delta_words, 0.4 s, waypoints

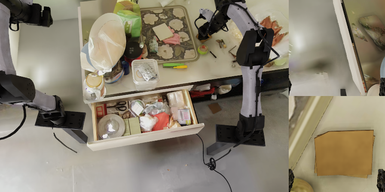R 342 859 750, -17 97 19, 80 2 60, 90. L -380 593 574, 3 87 50, 100 2 -9, 94. Camera 1340, 2 91 41, 100 -2 0

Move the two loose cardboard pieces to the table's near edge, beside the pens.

R right 4 down 34 away 12 tipaway 2 cw 1 tipright 1 close 1
